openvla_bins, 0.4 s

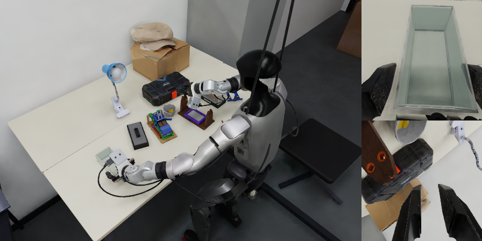R -2 -136 1294, -73 7 68, -69 -13 -72, 21. L -267 192 1115, -59 -5 80, 71 -50 50, 82. Camera 961, 0 -71 -71

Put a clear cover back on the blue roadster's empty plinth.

128 128 128 128 128 128 65 128 128 129 128 128 128 255
